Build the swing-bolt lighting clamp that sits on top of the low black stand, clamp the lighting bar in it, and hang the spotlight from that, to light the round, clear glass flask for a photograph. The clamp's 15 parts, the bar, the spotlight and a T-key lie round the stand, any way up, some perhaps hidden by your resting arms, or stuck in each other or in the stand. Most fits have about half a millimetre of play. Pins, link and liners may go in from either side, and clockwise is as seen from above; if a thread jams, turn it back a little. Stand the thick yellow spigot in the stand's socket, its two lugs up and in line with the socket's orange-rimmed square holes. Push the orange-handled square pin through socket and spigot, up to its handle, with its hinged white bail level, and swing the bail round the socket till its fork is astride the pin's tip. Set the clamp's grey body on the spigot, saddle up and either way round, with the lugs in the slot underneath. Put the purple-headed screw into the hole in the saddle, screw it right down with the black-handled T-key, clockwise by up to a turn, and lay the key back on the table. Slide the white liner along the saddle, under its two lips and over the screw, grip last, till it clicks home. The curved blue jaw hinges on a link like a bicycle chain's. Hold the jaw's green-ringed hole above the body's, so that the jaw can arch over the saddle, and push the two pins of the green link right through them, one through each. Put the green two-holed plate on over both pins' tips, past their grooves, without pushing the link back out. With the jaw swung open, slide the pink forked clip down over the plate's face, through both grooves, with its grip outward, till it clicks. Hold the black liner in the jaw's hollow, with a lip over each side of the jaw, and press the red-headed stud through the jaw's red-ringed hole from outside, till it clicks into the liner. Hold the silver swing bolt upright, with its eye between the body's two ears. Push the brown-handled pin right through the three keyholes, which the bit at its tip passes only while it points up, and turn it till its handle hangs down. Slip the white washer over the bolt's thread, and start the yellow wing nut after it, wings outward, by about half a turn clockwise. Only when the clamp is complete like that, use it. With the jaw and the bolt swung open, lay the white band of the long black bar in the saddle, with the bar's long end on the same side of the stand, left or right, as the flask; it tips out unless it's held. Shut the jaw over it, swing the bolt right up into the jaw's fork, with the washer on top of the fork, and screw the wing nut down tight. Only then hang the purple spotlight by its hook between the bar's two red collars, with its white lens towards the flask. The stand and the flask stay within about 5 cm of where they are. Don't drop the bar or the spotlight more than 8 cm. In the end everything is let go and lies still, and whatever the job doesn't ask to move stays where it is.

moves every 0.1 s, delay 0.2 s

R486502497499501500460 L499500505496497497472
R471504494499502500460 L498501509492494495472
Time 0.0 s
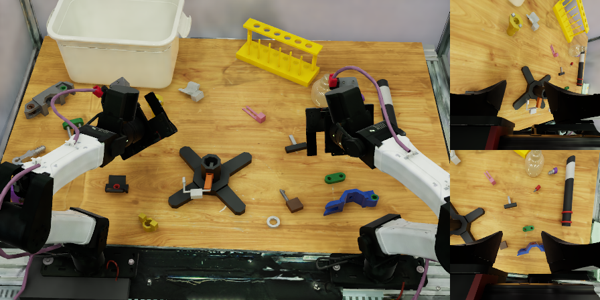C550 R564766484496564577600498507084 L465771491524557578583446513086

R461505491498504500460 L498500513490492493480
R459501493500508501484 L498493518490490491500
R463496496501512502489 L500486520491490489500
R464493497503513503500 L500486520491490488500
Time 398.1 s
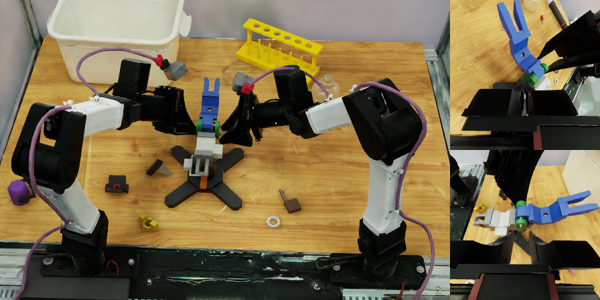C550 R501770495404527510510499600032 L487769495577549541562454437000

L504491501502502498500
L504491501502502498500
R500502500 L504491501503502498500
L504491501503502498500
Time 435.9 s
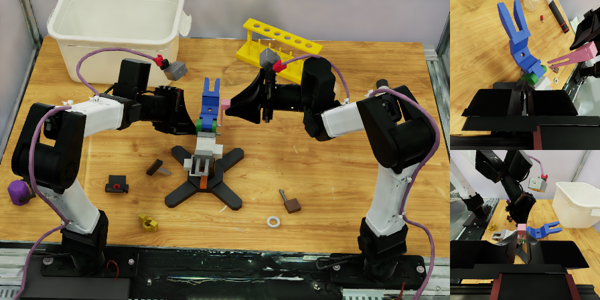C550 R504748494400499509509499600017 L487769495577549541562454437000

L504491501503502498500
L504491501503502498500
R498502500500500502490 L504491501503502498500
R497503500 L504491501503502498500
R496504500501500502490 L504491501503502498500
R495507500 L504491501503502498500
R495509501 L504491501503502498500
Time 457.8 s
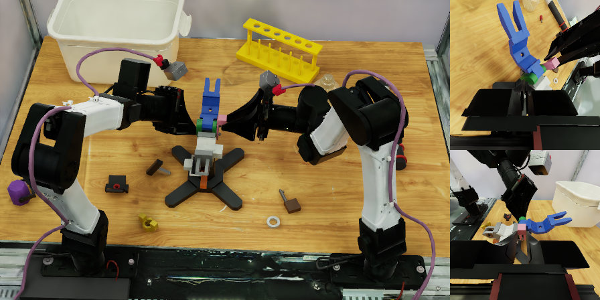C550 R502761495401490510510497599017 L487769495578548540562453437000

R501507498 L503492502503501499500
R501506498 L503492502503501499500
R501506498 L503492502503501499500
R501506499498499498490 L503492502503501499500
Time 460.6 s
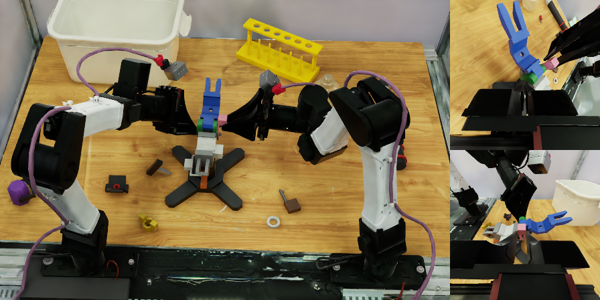C550 R502761495401491511511498599017 L487769495578548540561453436000

R499495500 L502493503
R499495500 L502493503
R500495501 L502493503
R500495501 L502493503
R500495501 L502493503
R499496500 L502493503
R499496500 L502493503
R499496500 L502493503
R500496501 L502493503
R500496501 L502493503
R500496501 L502493503
R499496500 L502493503
R499496500 L502493503
R500496501 L502493503
R500496501 L502493503
R500497501 L502493503
R500497500 L502493503
R500497501 L502493503
R500498501502500501514 L502493503
R500498501502500501512 L502493503
R500498501502500501511 L502493503
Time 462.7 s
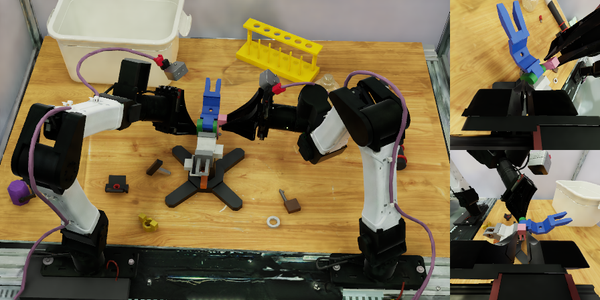C550 R502761494401491510510498599017 L487769495578548540561453436000

L502493503
R500503500 L502493503
R500504500 L502493503
R500505500 L502493503
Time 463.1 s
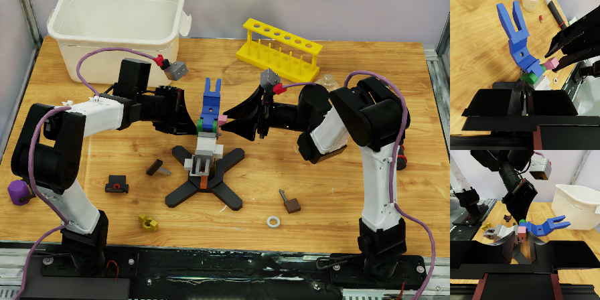C550 R502759494401489509510495599029 L487769495578548540561453436000

R500504500 L502493503
R500504500 L502493503
R501504500 L502493503
R501504500 L502493503
R500504500 L502493503
R500504500 L502493503
R500504500 L502493503
R501504501 L502493503
R500503500 L502493503
R500503500 L502493503
R500503500 L502493503
R500502500 L502493503
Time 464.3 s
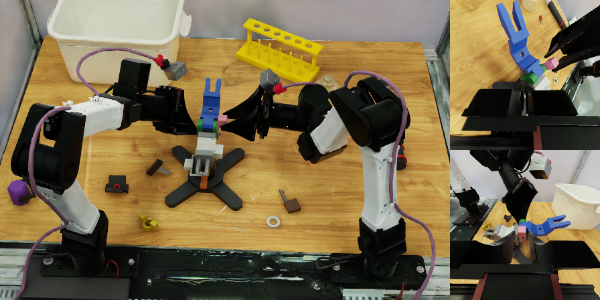C550 R502759494401490509510496599029 L487769495578548540561453436000

R500502500 L502493503
L502493503
L502493503
L502493503
L502493503
L502493503
L502493503
L502493503
L502493503
L502493503
L502493503
L502493503
L502493503
R508498499 L490493505502500499540
R516495499 L478493507502500499540
R526491497 L472497503499498503540
R534483496 L471501497496497507539
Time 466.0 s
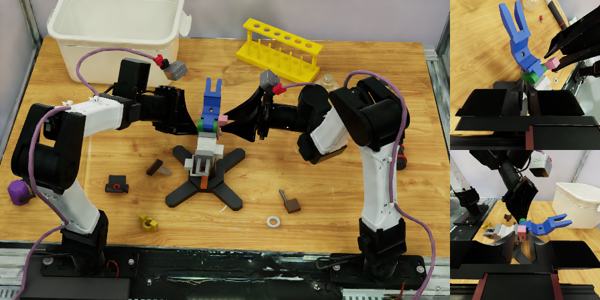C550 R503761494401491510510497599029 L485768496578547540561453436036

R525478494503499501500 L463513496491490515535
R513477493505497502500 L455525497487485522522
R503482492504496501500 L449532495484482526500
R501489494502496501500 L445536495483480529500
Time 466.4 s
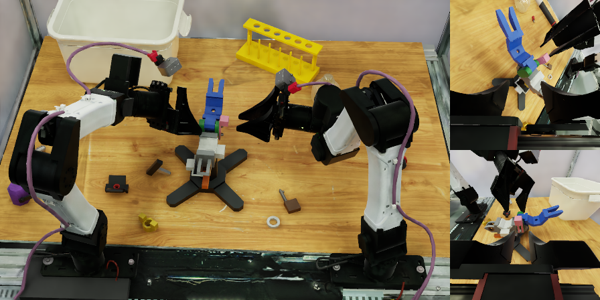C550 R512759495401491514514498599029 L484764491581548534557449436076

R500490494502497501500 L441537494482479531500
R500490495502497501500 L439537493482479533500
R500490496503498501500 L438536491482480534500
R500491497503499501500 L436537489481480534500
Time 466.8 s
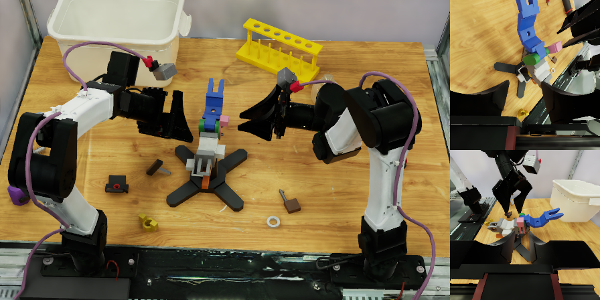C550 R512759494401491511511499599029 L477768488569564533570450449076

R500494499 L435537487480480534500
R500497500 L434538486479481535500
L434537484479481535500
L434535482479481535500
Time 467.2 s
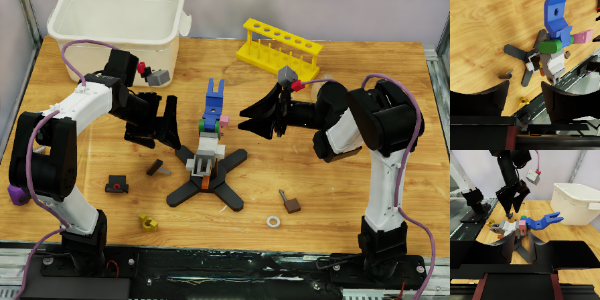C550 R512757493401490510510497599029 L468772484553580529583458463076

L434532481479481534500
L435529481479482534500
L437526481480483532500
L440523481481485531500
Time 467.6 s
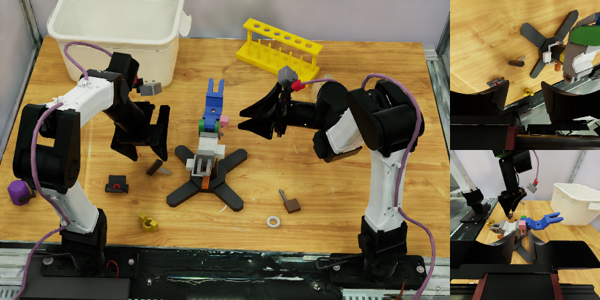C550 R512757493401490510510496599029 L460778480535592519593470477076

L447518483486488527500
L450515484487489526500
L452514485488490525500
L453514486487490524500
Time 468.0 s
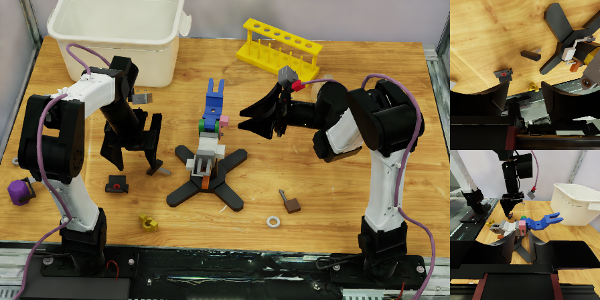C550 R512756493401490510510496599029 L453781477521597511597480488076

L456515488489491522500
L460515489491493520500
L462515490493494518500
L464517490493495517500
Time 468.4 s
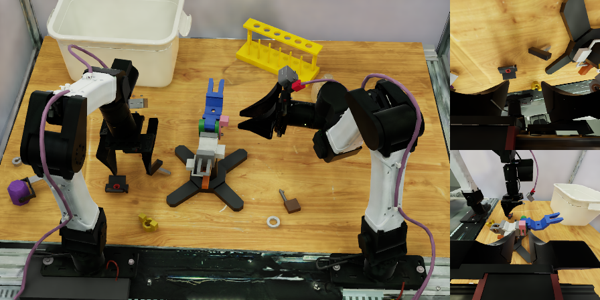C550 R512756493401490510510496599029 L451783476515599507599485492076

L464520490493495517500
L464520489493495517500
L464519487492495517500
L465516486492495516500
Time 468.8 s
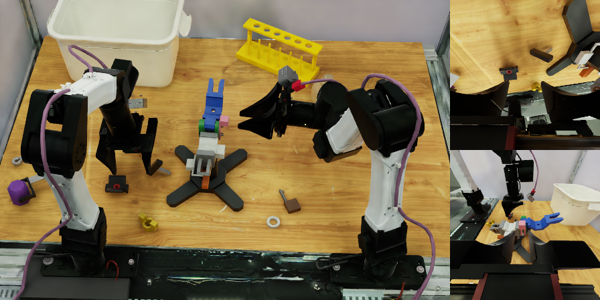C550 R512756493401490510510496599029 L451784477515599508599486492076

L465515486492495516500
L465515486492495516500
L465515486492495516500
L467513487493496516500
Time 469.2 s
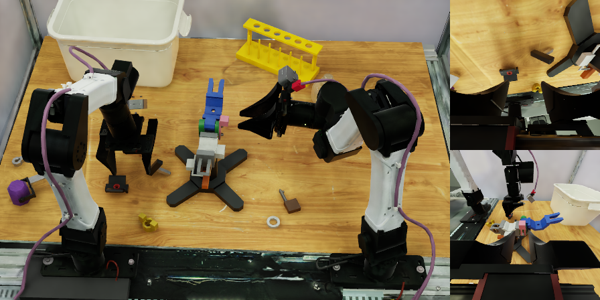C550 R512756493401490510510496599029 L450785477514599507599486493076

L474507490495498514500
L481502494498500511500
L486500497499500508500
L489500499500500506500
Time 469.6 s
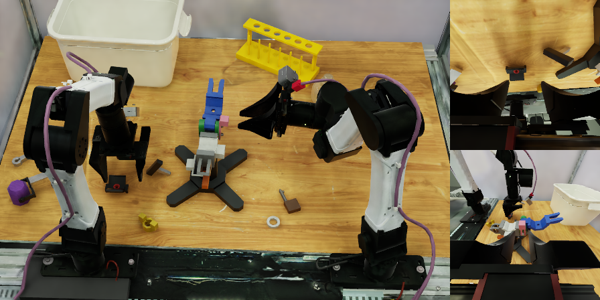C550 R512756493401490510510496599029 L445788475506600502600494497076

L493500500500501504500
L496500501
hold
hold
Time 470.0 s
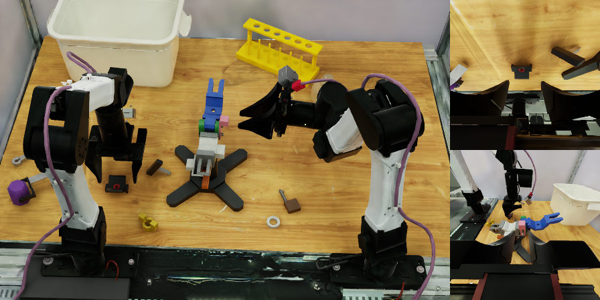C550 R512756493401490510510496599029 L442788474501600501600499497076

hold
hold
hold
hold
hold
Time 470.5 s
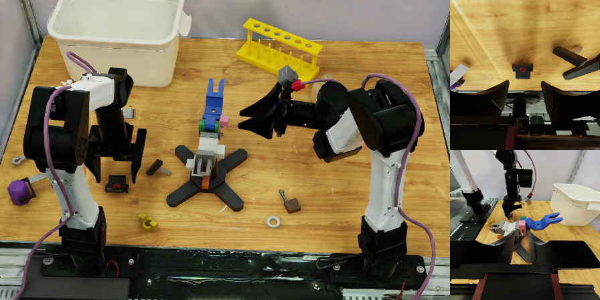C550 R512756493401490510510496599029 L442788474500600501600500497076

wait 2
L499508502
L497516503
L496521503
L496522503
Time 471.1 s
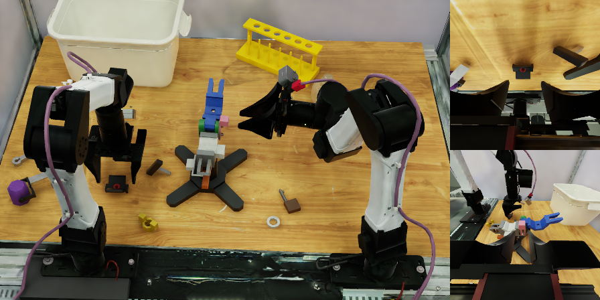C550 R512756493401490510510496599029 L442789474500600500600500496076

L498517505
L499514506
L500512505
L500512503
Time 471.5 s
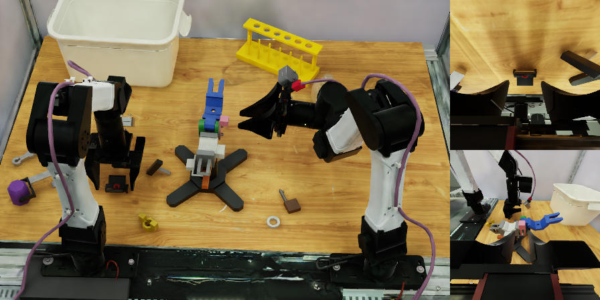C550 R512756493401490510510496599029 L441795474500600499600500496076

L501512503
L501512503
L501509503
L500506502
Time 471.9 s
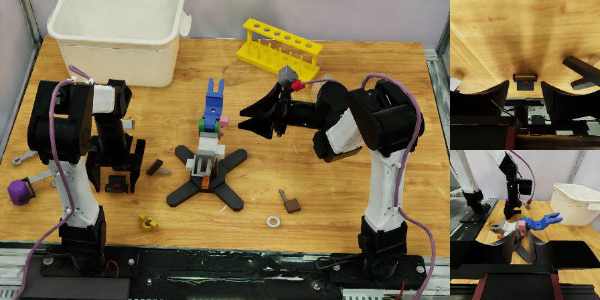C550 R512756493401490510510496599029 L441798474500600499600500496076

L500503502
L500503501
L500502501
L501502500
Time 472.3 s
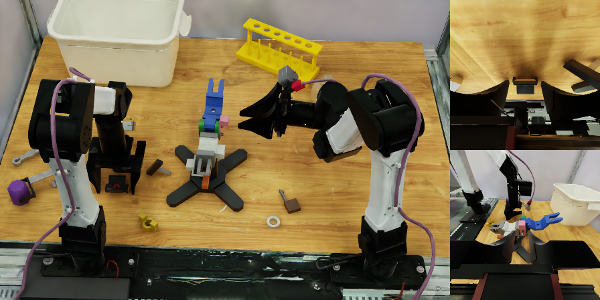C550 R512756493401490510510496599029 L441799474500600500600500496076

hold
L501501500500500500460
L501500501500500500460
L501500501500500500460
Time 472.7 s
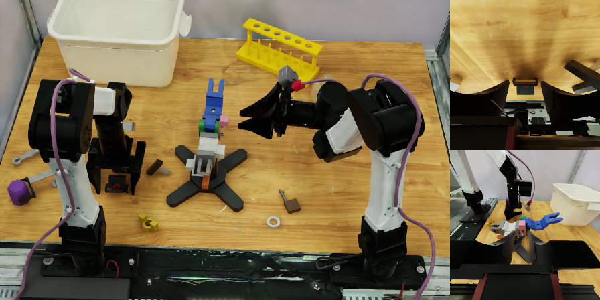C550 R512756493401490510510496599029 L440799474500600500600500496059

L501500501500500500460
L501500501500500500460
L500500500500500500460
hold
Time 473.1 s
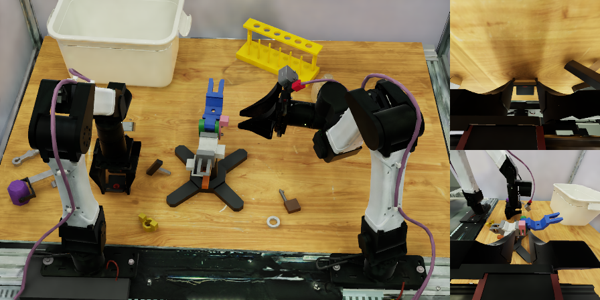C550 R512756493401490510510496599029 L440799474500600500600500496053

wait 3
R501504501495501500500 L501485500
R501507502489502499500 L502470500
R502510503485503499500 L502456502
R502513503481504499500 L508447511503501500490
R503514503479505499500 L512446516504501500490
R503515503478505499500 L515451516
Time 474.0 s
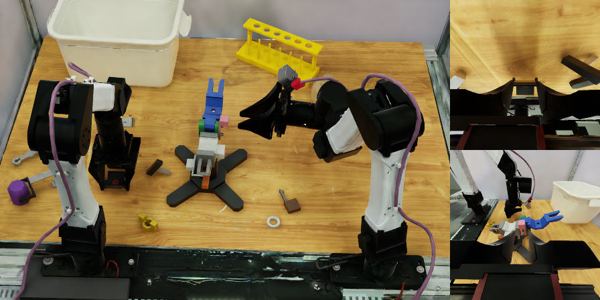C550 R512758494401491513513505599029 L441790477501600502600500496053

R504515503478505499500 L519457515501500501490
R504514503478505499500 L521461516501500501490
R504515503478505499500 L522466517501500501490
R505515503478505499500 L524468518502499501490
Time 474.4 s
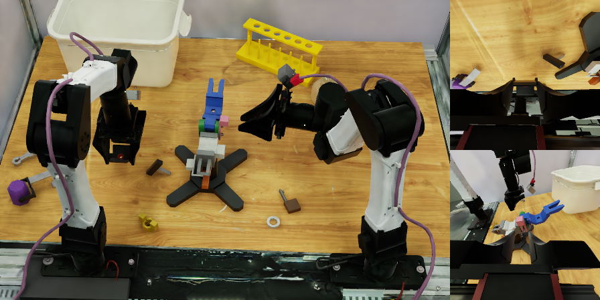C550 R512761494402495518517522596029 L447777485502600507600499492053

R505514503478505499500 L525468520502499501490
R505514503478505499500 L527468520503499501490
R505514503478505499500 L529469520503499501490
R505513503478505499500 L531470518504499501490
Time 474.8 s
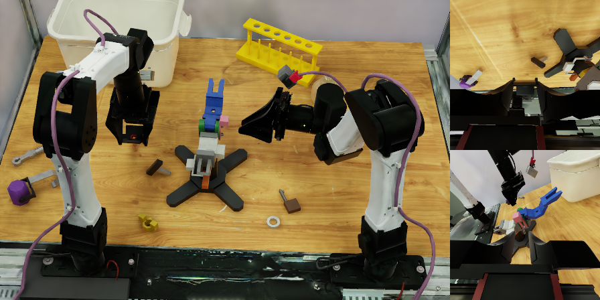C550 R513764495403499522520537591029 L455770491503600509600498490054

R505513503478505499500 L531471517504498500490
R505513503478505499500 L533473516504498500490
R505512503479505499500 L535474515504498500490
R505511504480505499500 L534477513504498500490
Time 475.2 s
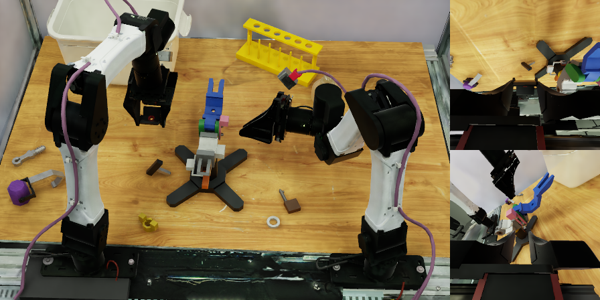C550 R514768496404505527525553581029 L465762498504599513599497488054

R505511504479505499500 L537479510504499499490
R505510505478506499500 L537480508505499499490
R504507505481505500500 L530483507505498499490
R504507506480505500500 L533485505505498499490
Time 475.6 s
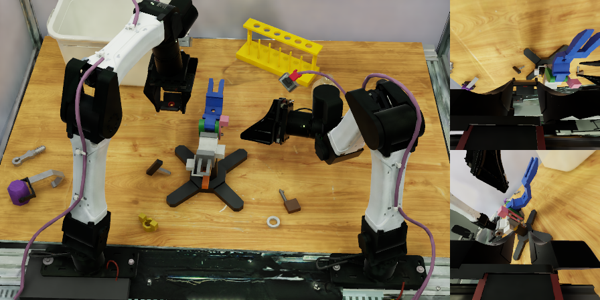C550 R515773496405513530530567568029 L477757503507598517599496486054

R504507507479505501500 L534487505505498499490
R503503507483504501500 L526489504504498499490
R503506507481505500500 L527493502504498499490
R502508506481505500500 L524496500504498499490
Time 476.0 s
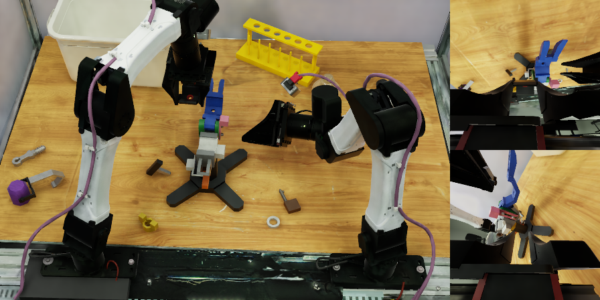C550 R516776497407519532534578552029 L488755505509597521599494484054

R502506506483504500500 L521495502505498498490
R503507506482504500500 L518501504505498498490
R503507506483504500500 L515504505505498498490
R503507507483504501500 L512507507505497498490
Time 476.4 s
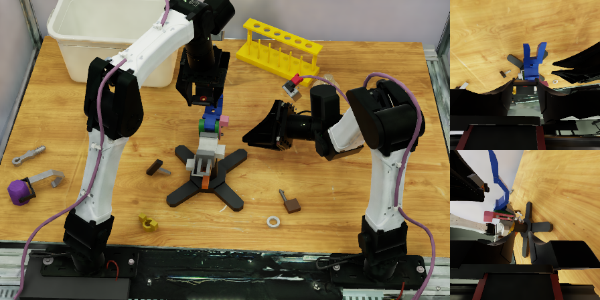C550 R516779497409525532537585538029 L494756503509597521598494484054

R502505505487503501500 L509508506504498499490
R501502505491502501500 L506508506503498500490
R501498504495501501500 L505506507504498499490
R500496505 L504508507503498500490
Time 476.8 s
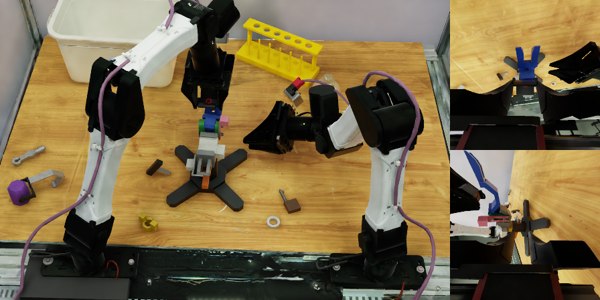C550 R517782497410530532539589524029 L496758504511597522598493484054

R500495505 L502510506503498500490
R500495506 L502507507503498500490
R500495505 L502506507503498500490
R500497502 L503502506503498500490
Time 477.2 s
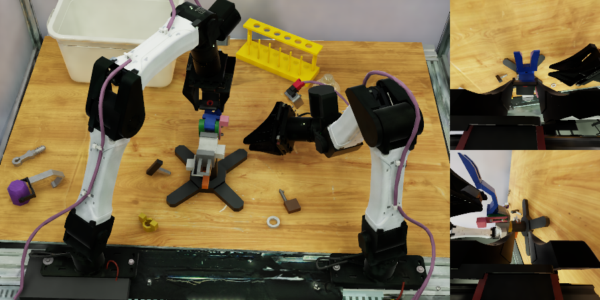C550 R517781498411531532539590522029 L496761505511597522598493484054

L503500505503498500490
R499501497 L502501504503498500490
R499500498 L502500504503498500490
R499500498 L501500504503498500490
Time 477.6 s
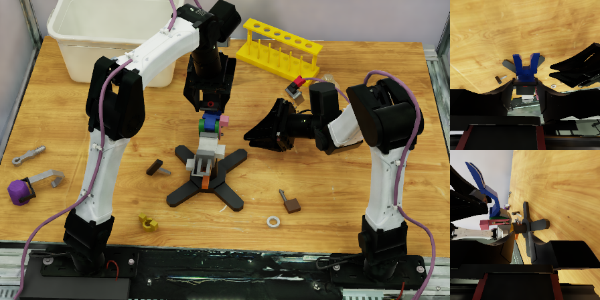C550 R517781499411530533539590522029 L496761505511597523598493484054

R499499498 L501499503
L500499502
hold
L500497500
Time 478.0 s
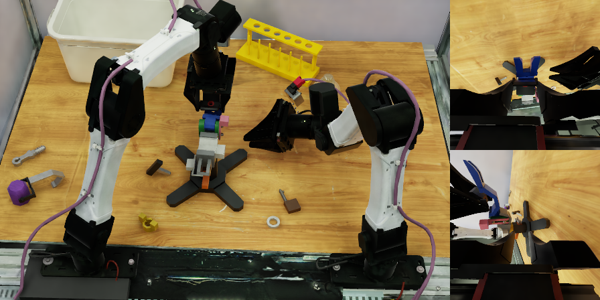C550 R517781499410530532538590521029 L496762506510596525599493486054

L500496500
L500496499
L500496499
L500497499
L500497499
L500497499
L500497499
L500497499
L500497499
L500497499
L500498499
hold
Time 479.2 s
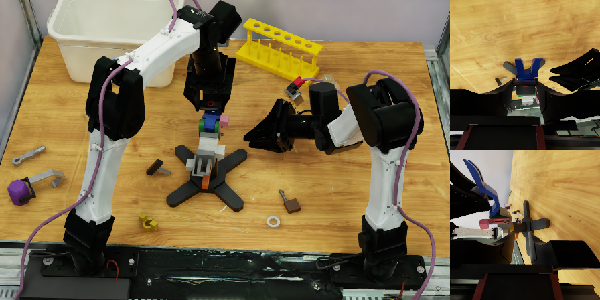C550 R517781499410530532538590521029 L496762507510596525599493486054

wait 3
L502503499
L503505498499501500490
L503507498
L504508499
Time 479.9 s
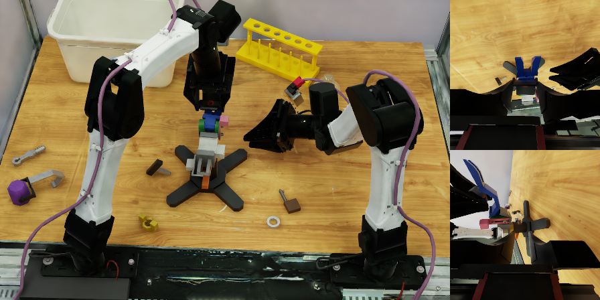C550 R517781499410530532538590521029 L496762506510596525599493486054

L503506500
L503503502
L503500502
L502500502
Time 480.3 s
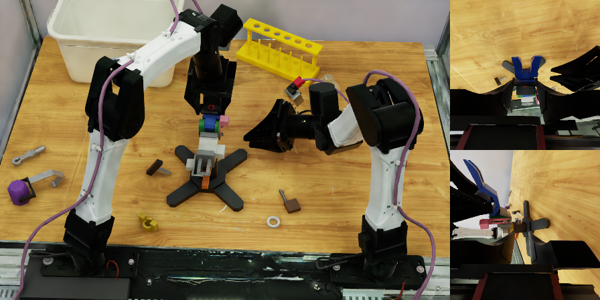C550 R517781499410530532538590521029 L497764505510597524599494485054

L502500502
L502500502
L502500501
hold
hold
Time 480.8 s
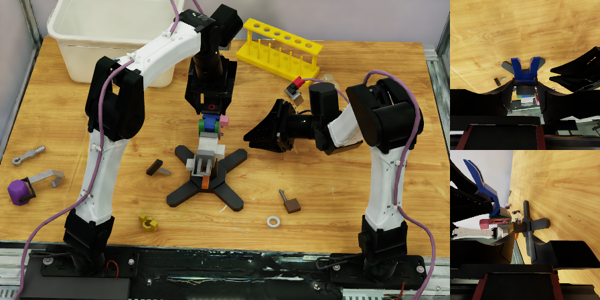C550 R517781499410530532538590521029 L497764506510596525599493485054

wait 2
L499501502
L498501503499499500490
L498502503
L499504503
L499505503
L500505503
L499506503
L499507503
L500507502
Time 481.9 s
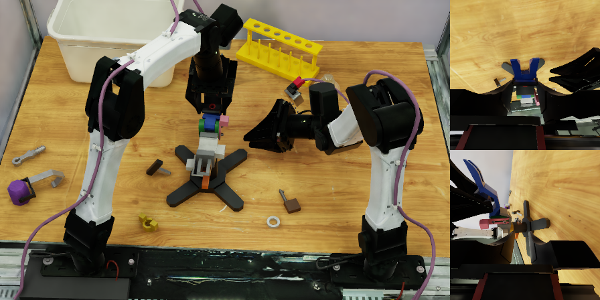C550 R517781499410530532538590521029 L497764506511596526599493485054

L501507501
L501507500
L502507500
L502508500
L501508501499499503490
L501508501499499504490
L501509501499498505490
L500509502499498506490
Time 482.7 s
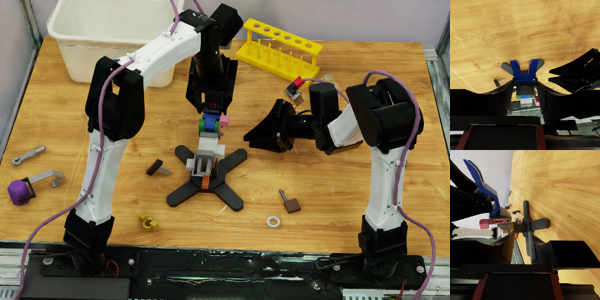C550 R517781499410530532538590521029 L498764506511596526599493486053

L499510503499497508490
L496510504499498507490
L495511504499498506490
L494510503498498505490
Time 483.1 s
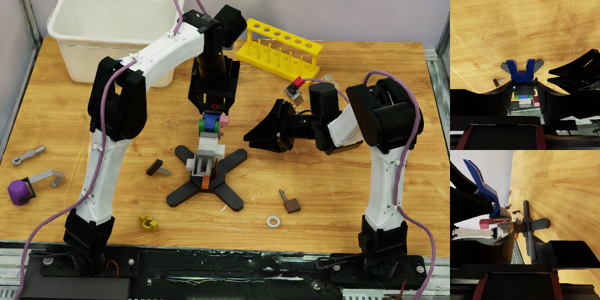C550 R517781499410530532538590521029 L499765506508596527599495486053

L495509503498498505490
L495509502498499504490
L496509502498499504490
L496509503498499504490
